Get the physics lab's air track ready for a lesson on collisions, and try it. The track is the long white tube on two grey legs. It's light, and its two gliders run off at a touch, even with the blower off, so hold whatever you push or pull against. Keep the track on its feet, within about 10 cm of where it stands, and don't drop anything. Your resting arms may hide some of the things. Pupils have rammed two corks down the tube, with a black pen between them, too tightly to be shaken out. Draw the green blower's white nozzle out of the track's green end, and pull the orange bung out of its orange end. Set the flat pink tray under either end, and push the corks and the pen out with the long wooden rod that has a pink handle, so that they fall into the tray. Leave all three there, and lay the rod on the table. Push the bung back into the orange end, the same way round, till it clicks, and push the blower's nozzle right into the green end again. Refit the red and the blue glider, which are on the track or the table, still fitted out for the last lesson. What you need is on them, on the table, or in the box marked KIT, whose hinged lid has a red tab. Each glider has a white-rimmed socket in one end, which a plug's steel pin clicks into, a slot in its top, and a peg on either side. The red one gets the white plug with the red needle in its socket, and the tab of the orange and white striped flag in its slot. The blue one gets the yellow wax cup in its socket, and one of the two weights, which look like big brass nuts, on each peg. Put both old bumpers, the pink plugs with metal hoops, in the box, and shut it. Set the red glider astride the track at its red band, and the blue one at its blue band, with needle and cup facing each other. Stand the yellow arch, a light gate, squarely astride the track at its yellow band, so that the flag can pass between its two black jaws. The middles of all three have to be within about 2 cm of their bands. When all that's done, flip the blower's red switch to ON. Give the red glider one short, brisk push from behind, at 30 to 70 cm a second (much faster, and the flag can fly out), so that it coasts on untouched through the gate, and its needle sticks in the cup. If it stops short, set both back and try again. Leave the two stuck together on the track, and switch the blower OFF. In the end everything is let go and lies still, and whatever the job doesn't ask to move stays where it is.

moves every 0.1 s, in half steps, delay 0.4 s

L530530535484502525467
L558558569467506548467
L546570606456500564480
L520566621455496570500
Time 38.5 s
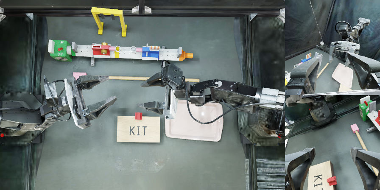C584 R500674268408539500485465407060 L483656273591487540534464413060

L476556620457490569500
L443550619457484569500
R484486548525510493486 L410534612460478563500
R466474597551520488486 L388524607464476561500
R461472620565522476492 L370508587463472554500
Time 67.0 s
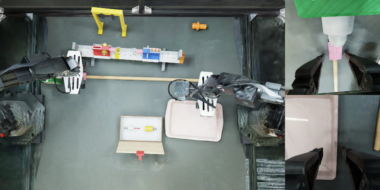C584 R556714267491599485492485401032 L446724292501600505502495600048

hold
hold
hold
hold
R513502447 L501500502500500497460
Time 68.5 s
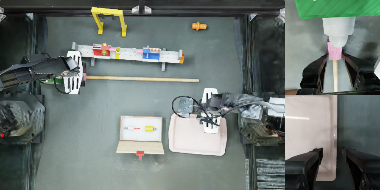C584 R559716253492599486491485401032 L446724291501600505502495600030

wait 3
R498520497 L502462496
R498540494 L502424493
R495548491 L508394494
R496548488 L512386493
R499532488 L497388502
R501516492 L480390510499502496490
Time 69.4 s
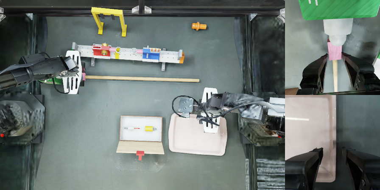C584 R559717254491599487491486401032 L445720291501600505502495600030

R502506493 L444410538500502493490
R502506493 L412426563498500491490
R502506493 L391448581500498490490
R502506493 L382464586501498492490
R502506493 L378476581500496493490
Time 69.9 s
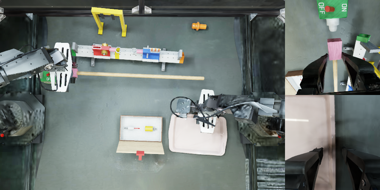C584 R558723253491599487490486402032 L442698291502600505504495600030

R502504493 L376484578500496493490
R502504493 L371488572500498493490
R502506493 L366490568500498493490
R502504493 L363492558500498493490
R505506494 L359494550500498493490
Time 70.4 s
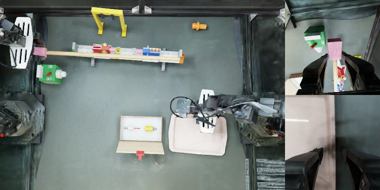C584 R558723253490599487490486402032 L417689308508600505505495600030

R504504495 L355498538500496493490
R504504495 L352498531500496493490
R504504495 L350498525500498493490
R502504493 L348502519501498494490
R502504493 L347506514501498494490
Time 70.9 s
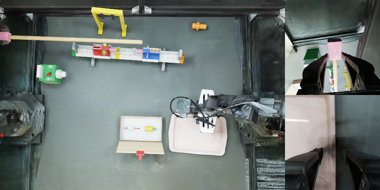C584 R558724253490599487490486402032 L386688319512599504506495600030

R502504493 L347508511502498493490
R501504494 L348514509502498493490
R501504494 L346522507501498494490
R501504494 L349530507501500494490
R502504493 L350536509
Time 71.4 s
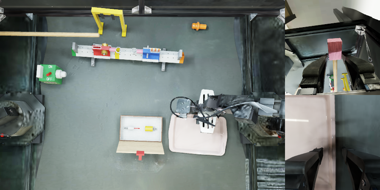C584 R558724253490599487490486402032 L353689322517599504505495600030

R502504493 L400520508
R502504493 L452504507
R504504495 L486494508
R501504494 L497492510
R501504494 L497492510
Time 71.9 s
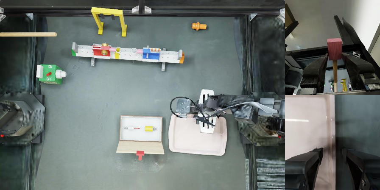C584 R558724253490599487490486402032 L321696323521598503505496600030

R504504495 L498494507
R502504493 L498496507
R502504493 L501500504
R502504493
R501504494
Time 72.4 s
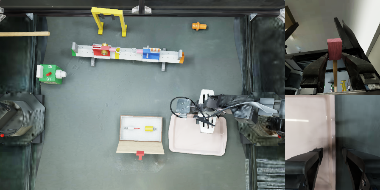C584 R558724253490599487490486402032 L317697323521598504504495600030

R501504494
R502504493
R504504495
R502504493498498497468 L500516500501500504490
R501504494499498498468 L503534500501502512490
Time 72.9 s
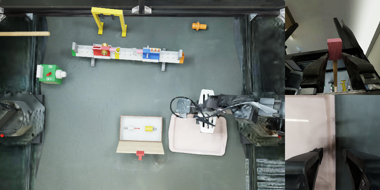C584 R558724253490599487490486402032 L317696324521598504505495600030

R504504495499498498483 L505546496501502517490
R502502496499498498492 L506546495502502519490
R502502496499498498492 L505542494502500519490
R502502496500498497492 L505542494502500519490
L505534494501500517490
R500502497 L506524495501498514490
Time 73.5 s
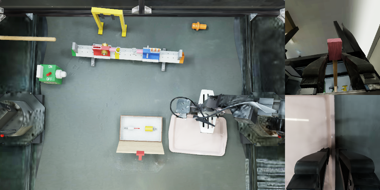C584 R558724253491599486490485402009 L318703324515599505507494600030

R500502497 L505510494500498507490
L504500495
R500502497 L504498492
R502502496 L502496493
R499500496 L502498493
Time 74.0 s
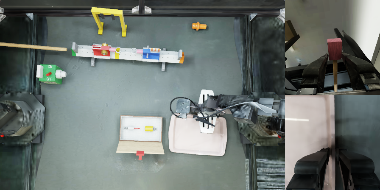C584 R558724253491599486490486402009 L318711324504600506508494599030

L502496493
R502502496 L499496496
R500502497
R500502497
hold
R500502497
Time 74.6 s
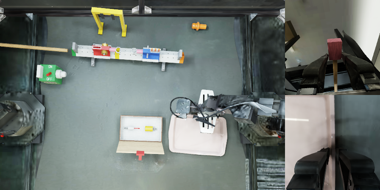C584 R558724253491599486490486402009 L319711324503600506508494599030

R500482497487498500492
R500462497476498501492
R498446507467502503492
R491432515465506507492
R505428549476506505494
R522424581488506504494
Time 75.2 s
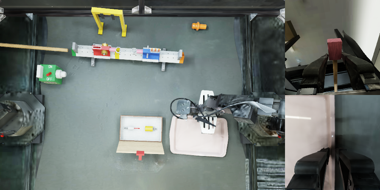C584 R560723251493598482492481402009 L319711323503600506508494600030

R535424612496504505494
R542424627
R539430636
R539438642
R533452648
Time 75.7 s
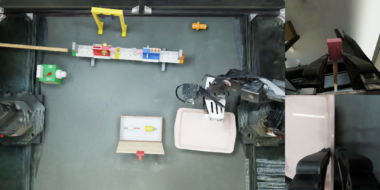C584 R563711260492593464492463407007 L319711323503600506508494600030

R529464652
R528476655
R529484656
R530508651501500502494
R528528645
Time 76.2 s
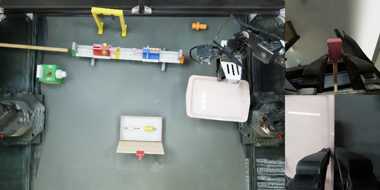C584 R572699289490592463492462408006 L319711323503600506508494600030

R505566592
R481592545
R475588517
R480578500
R466546501
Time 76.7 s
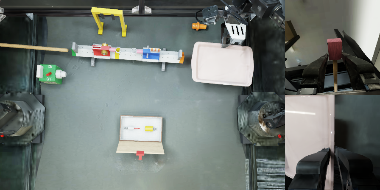C584 R577704319490592461493461408006 L319711323503600506508494600030

R447520503
R428498505
R419490512
R433492514505500504494
R450498513
